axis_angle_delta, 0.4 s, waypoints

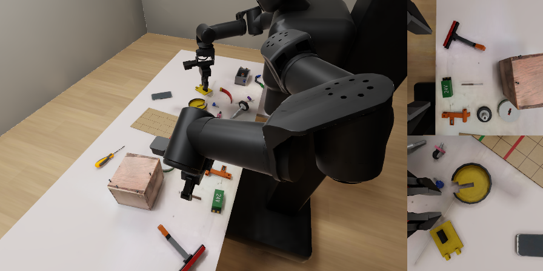R 392 -317 125, 1 1 -100, 55 -84 0, 32. L 187 430 263, 6 0 -100, -4 -100 0, 107. Camera 57 743 851, 21 -65 -73, -95 -31 0

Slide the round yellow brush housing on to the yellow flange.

right position: 5.5 3.9 -3.4; rotation: -0.02 0.08 1.00 8.3; gripper: 3.1
left position: 0.0 0.0 0.0
